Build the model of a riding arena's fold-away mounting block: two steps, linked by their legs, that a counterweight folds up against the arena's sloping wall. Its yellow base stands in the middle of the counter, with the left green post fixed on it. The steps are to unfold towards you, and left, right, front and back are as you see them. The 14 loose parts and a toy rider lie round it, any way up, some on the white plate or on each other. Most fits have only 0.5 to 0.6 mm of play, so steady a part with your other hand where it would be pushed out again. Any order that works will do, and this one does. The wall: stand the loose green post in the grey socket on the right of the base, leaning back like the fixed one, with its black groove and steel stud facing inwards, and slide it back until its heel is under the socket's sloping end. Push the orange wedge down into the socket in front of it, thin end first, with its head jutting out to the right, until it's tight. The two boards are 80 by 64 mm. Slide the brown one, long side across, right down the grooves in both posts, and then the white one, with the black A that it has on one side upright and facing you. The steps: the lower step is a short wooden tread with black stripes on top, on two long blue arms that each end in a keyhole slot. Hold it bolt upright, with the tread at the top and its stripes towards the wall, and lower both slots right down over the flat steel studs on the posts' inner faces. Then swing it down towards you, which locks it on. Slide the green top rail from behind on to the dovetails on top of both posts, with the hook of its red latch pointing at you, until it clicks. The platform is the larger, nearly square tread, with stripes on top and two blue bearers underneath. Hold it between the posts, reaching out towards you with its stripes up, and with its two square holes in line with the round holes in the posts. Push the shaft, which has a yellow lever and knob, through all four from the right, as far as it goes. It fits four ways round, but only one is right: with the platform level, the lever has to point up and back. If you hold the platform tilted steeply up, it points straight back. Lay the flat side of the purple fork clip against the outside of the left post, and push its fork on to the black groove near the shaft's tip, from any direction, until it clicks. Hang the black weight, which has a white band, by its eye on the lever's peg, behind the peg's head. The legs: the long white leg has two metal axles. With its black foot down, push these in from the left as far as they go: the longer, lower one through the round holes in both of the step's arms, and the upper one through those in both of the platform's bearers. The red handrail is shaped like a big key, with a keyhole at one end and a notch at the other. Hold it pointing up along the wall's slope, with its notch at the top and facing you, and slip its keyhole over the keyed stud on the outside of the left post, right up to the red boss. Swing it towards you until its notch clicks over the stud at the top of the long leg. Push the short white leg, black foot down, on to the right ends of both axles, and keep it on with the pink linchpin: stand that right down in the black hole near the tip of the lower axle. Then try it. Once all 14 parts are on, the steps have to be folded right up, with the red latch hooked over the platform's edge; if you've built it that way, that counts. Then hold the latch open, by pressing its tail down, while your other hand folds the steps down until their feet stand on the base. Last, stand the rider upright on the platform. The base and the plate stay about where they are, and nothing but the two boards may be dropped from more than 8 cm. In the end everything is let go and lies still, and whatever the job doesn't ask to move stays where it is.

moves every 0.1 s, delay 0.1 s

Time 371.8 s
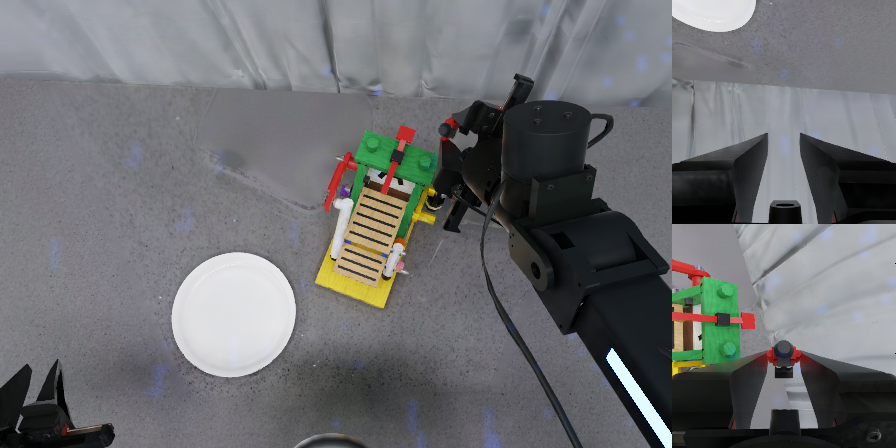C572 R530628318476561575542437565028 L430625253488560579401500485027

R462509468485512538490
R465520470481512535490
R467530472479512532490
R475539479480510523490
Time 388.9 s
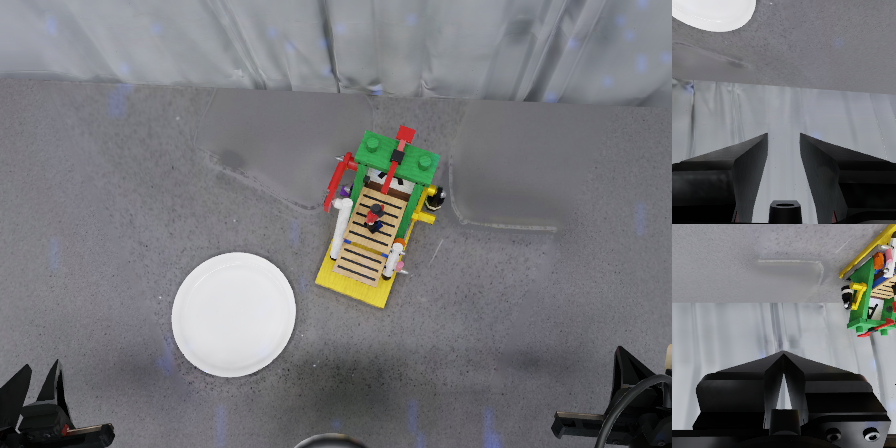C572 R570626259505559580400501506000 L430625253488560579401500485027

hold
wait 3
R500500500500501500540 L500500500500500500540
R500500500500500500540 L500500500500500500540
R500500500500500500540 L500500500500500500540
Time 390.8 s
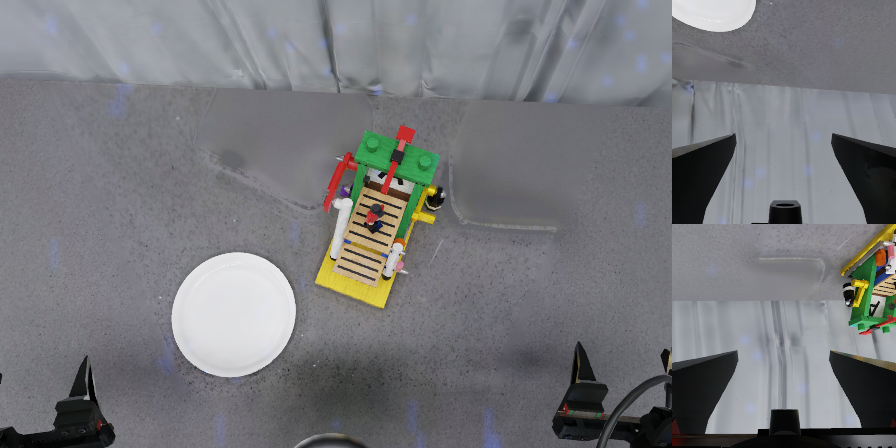C572 R570625259506559581400501507082 L430625253488560579401500485083

hold
hold
hold
hold
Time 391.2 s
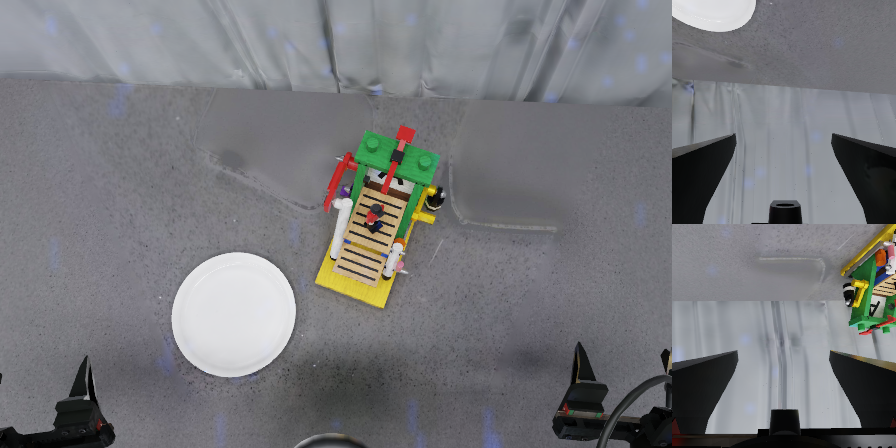C572 R570625259506559581400501507082 L430625253488560579401500485083

done
